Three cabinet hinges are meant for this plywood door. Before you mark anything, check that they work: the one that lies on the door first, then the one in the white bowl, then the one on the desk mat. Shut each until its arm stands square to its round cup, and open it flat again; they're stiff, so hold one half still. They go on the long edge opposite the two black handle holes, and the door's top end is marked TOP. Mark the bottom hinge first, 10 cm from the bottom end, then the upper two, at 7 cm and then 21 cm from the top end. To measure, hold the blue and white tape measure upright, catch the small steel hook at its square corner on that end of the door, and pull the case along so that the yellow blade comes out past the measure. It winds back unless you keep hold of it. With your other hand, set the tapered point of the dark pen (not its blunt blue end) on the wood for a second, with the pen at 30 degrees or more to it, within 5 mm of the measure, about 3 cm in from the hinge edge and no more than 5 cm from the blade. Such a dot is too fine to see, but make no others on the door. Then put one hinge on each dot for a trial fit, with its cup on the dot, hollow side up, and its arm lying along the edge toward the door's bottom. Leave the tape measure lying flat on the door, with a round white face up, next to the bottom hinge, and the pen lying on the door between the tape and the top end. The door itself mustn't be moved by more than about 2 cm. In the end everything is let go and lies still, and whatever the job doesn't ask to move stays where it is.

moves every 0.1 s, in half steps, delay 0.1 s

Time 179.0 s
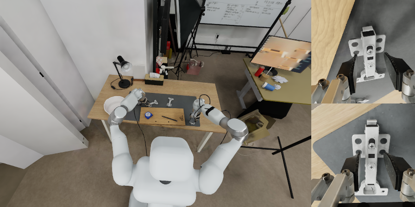C552 R601791418509599512417501556022e627679335 L493790474541587528458490590023e438693368

R503504500500500500479 L507504500500500500478
R501504498500500500485 L506504499500500500485
R501504498500502500485 L506504499500500500485
R501504498500502500485 L504504498500500500485
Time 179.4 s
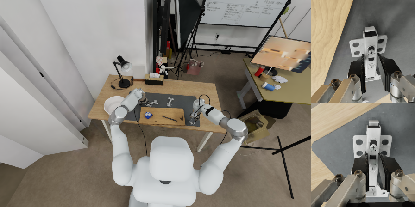C552 R601791419509599512417501556016e627679335 L493790474541587528458490590017e438694368

R502504497 L504504498
R502504497 L504504498
R501504498 L504504498
R501504498 L504504498
R501504498 L502504497
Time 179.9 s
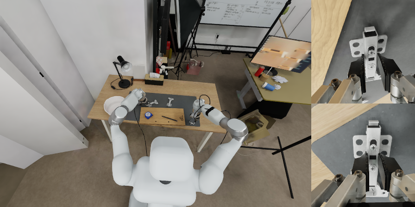C552 R601791419509599512417500556016e627679335 L493790474541587529457490590017e438693368

R501504498 L502504497
R501504498 L502504497
R501504498 L502502497
R501504498 L502502497
R501504498
R501504498
R501504498
R501504498
R501504498
R501504498
R498484499 L499482494498502499490
R494464501498502499490 L497462493498504499490
R472454519503514500490 L481448482501516498490
R451452539509526501490 L463438476504524498490
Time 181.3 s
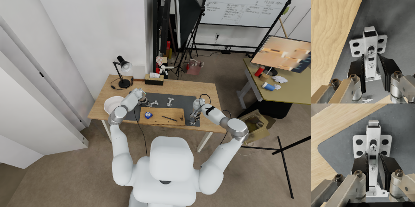C552 R600787419510599511420502561016e625678336 L494786471543587525463492593017e436691367

R427462551510534502490 L444450458501534498490
R418472557510542502490 L443458445500544497490
R410480559509544501490 L441470448498542499490
R412482558509544501490 L441474456498538499490
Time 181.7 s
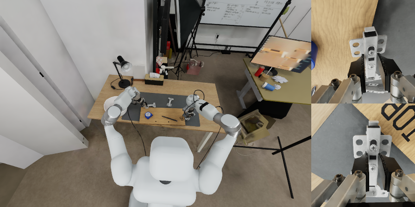C552 R584782428513598513442497581016e614677344 L484780458550586508493495600017e429687365

R412480558510544502490 L453492477501524498490
R415478558510546502490 L463510496503512500490
R414478559510546502490 L481522499
R411480560510544502490 L488520506
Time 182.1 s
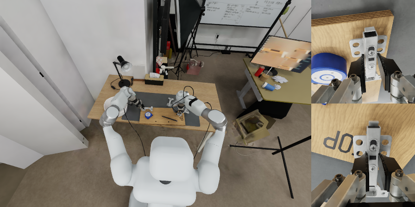C552 R566780439517598515473490596016e597680354 L479783453551586501506496600017e427689364

R416484556509544504490 L493508510
R420486554508544503490 L492500511
R443502543506532502490 L492496511
R459516530506520502490 L490496510
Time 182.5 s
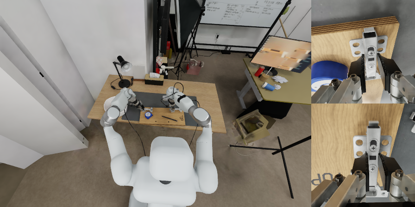C552 R549779448519597514500486599016e580686360 L479785453552586501507495600016e427690364

R488524516504512501490 L490496510
R493524507 L490496510
R497516505 L490496510
R495506504 L490496510
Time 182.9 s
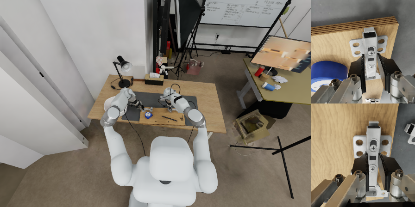C552 R549785450520597515506484599016e575690361 L479785453552586501506495600016e427690364

R496502502502500501519 L493496507502498501519
R496502502500500500519 L497496505502498501519
R496500499499500502516 L499496502500500500516
R496494502500500500505 L501494498501500498505
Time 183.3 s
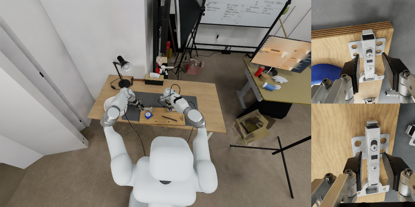C552 R548786450520597515506484599033e574691362 L477785454551586502505494600034e427690364

R497496500 L502496501
R497496500 L501498498
R499496502 L504500498
R499496502 L504500498
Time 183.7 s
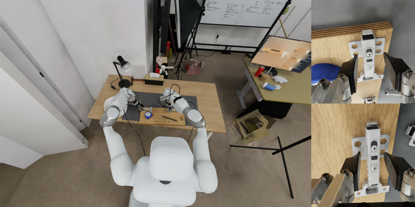C552 R548786450520597514506484599034e574691362 L477785454551586503505494600034e426690364

hold
hold
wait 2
R498478499 L494478501
R495456497 L488458499
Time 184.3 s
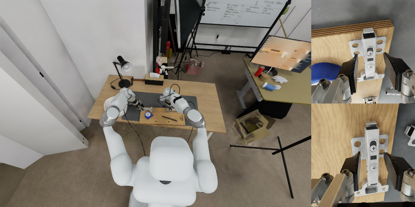C552 R548784450520597514506484599034e575689361 L477784454551586503505494600034e426689363

R514444488 L502450504498492499500
R532446476 L520456507496484495500
R562456461500500503500 L556474510496472492500
R577466447 L576490517495462489500
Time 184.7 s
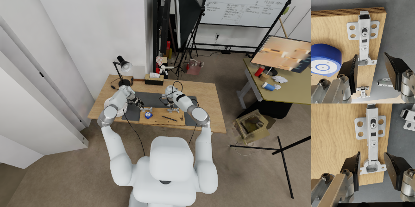C552 R555773446520597515506484598034e585681358 L480775457553584509490496599034e424685362

R592472440 L594500510492462487500
R587472439502498501500 L595502511492458487500
R592474440e592450440 L595504511492458487500
R594474439500500503500e582450436 L599504506492460487500
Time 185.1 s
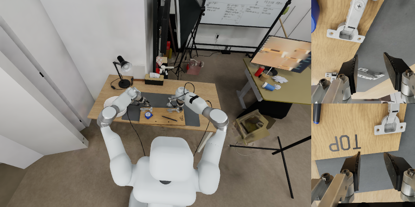C552 R574768434518597515507483598034e606673348 L498775462555580523458503591034e424686362

R580476449 L594504510494462488500
R564482457 L595504508494464488500
R534490473 L587504508492464487500
R519494487 L586504507492466487500
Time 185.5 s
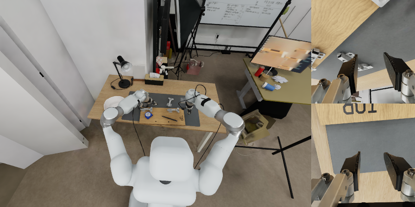C552 R588764426518597516507483598034e617666339 L515775465553577536433511573034e428690365

R505498493e492476494 L584504510493466490500e546514518
R504500498e487472498 L584504510493466490500e555508519
R506498502 L581504513496464492500
L581502518495460489500
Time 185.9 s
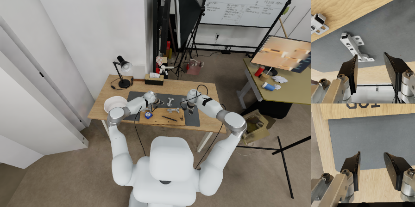C552 R589764425518597515507483598034e617664337 L530775468546575547417519552034e438694368

L580504515494464488500
L569502517495466489500
Re488484499 L534502514497480493500
Re488484499 L511502505
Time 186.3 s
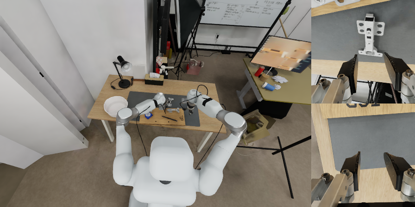C552 R588764425517597515507483598034e617663337 L545775469541574553409527533034e448699370

R504498501 L490502510
L494502505
L497502505
L498500503
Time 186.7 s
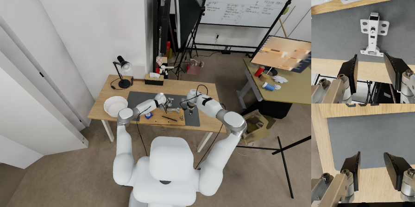C552 R589764425518597515507483598034e616662337 L543776471541574554409527532034e449699371

hold
hold
hold
hold
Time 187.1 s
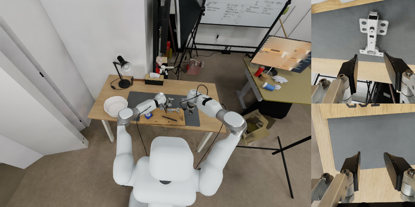C552 R589764425518597515507483598034e616661337 L543776471541574554409527531034e451700371

hold
L506524509
L509546519
L509562521498500503500
L508562523
L505544521
